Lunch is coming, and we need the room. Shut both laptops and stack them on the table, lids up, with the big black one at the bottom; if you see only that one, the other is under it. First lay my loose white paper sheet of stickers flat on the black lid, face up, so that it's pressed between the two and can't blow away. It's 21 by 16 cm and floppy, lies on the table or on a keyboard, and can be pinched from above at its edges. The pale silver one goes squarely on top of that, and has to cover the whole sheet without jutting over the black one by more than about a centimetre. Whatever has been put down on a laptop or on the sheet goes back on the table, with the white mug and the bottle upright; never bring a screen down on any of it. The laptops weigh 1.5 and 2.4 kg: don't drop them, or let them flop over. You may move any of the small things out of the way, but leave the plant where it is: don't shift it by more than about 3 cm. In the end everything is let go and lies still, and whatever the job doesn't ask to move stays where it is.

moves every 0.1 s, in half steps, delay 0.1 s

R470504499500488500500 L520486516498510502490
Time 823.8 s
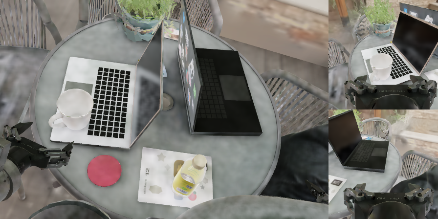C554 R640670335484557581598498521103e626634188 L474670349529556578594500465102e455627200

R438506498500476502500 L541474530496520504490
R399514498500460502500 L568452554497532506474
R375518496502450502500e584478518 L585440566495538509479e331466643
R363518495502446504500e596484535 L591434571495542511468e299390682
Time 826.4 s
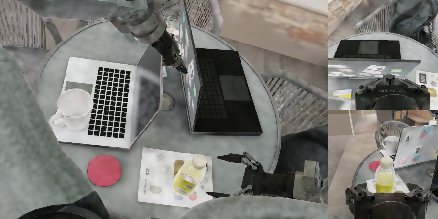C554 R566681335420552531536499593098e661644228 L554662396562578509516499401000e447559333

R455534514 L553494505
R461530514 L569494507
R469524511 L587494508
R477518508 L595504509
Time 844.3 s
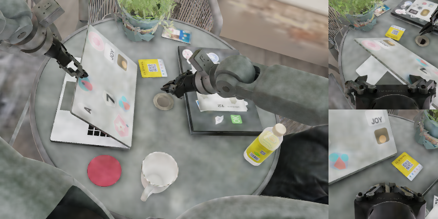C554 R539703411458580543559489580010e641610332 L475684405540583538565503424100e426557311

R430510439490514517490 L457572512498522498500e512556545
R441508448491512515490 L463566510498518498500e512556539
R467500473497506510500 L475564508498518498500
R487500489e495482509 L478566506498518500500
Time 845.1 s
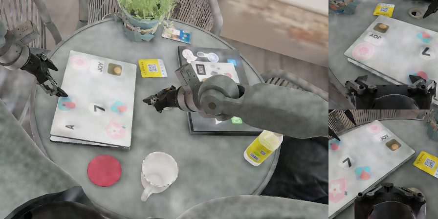C554 R528705401453578542566500575000e639612332 L468708407550583524545499411100e434576327

Re493476511 L494528499
Re491472513 L498516498
L500490498500510500500
L497470494500518500500
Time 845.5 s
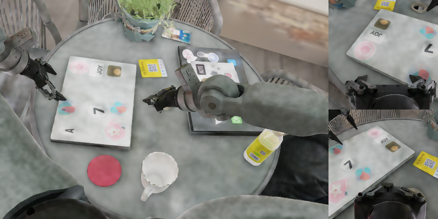C554 R528705401453578542566499575000e639610333 L467713407551583524544499410100e436580329

L489472495500526500500
L483488492500534500500
Re493478511 L475502486500540502500
Re491478511 L468504485500544502500
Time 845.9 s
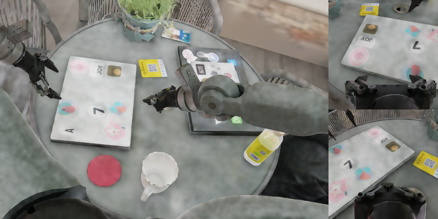C554 R528705401453578542566500575000e638609334 L466708403556582509519498402100e439583331

L471504491502534502500
L476502498502524504500
L486502497500512502500
L496502502
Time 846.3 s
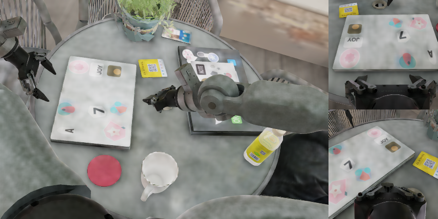C554 R528705401453578542566499575000e638607334 L462708402556583499500499400100e443590334

L498502496
L497502494
L497504494
L497504494
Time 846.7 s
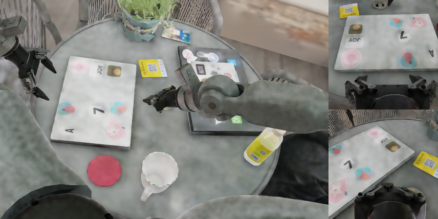C554 R528705401453578542566499575000e638607334 L462708402556583499500499400100e443591335

L500502496
hold
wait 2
R488516503 L507514493
R478530506 L517526488
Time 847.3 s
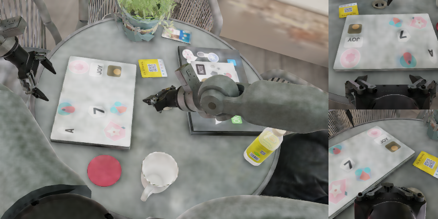C554 R527705402453577543567499575000e636608335 L462709402556583499500499400100e443591335

R478540500 L523534488
R482538500 L523536492
R486528499 L520528498
R488518499 L514516503
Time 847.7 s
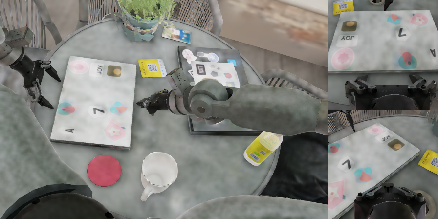C554 R523712402453578542566499575000e632611335 L466716399556583498499498400100e444593335

R490508499 L511506505
R490504497 L512502503
R487500495 L514500503
R483496492 L516498502
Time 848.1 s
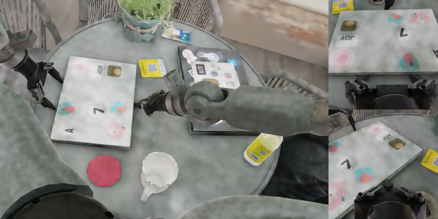C554 R522713403454578543567499574000e630612336 L467717400555583499500499400100e445594336

R473490489498496504500 L524496504502500496500
R464486485499494506500 L533494505501502494500
R454478482499494508500e494514497 L541492506501502492500
R444472479499494510500e492516497 L549488509503502490500
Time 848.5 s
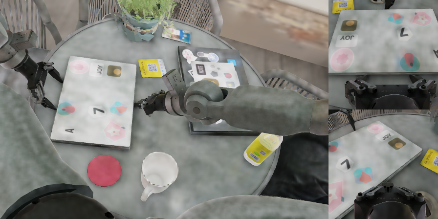C554 R522713403454578543567498575000e630613336 L467717400555584499500499400101e445593336

R438464478499494514500 L555482513503502490500
R432456479501492514500 L559478512503504490500
R434444478499492514500 L557464512503504488500
R436430478499492514500 L555452513503504488500
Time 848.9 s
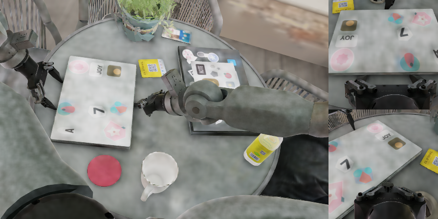C554 R522713403455579542567498574000e630614335 L467716400555584499500499400101e444592335

R434414480501492514500 L554442515503502490500
R434408482501492514500 L554438515505502489500
R436412480501492514500 L554440513505502489500e485466489
R438418480501492514500 L555446513503502490500e487474491
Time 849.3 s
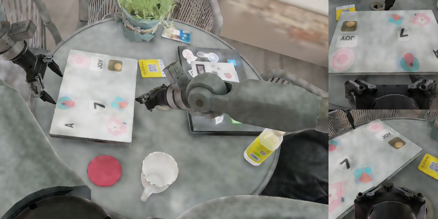C554 R522705402455579542567499574000e632610336 L467708400554584499500499400101e442585334

R440438480501492514500 L560458514503504488500
R442452482501492512500 L560470518505504487500
R440458478501492512500 L558478514505504487500
R440458478501492514500 L556478515505504487500
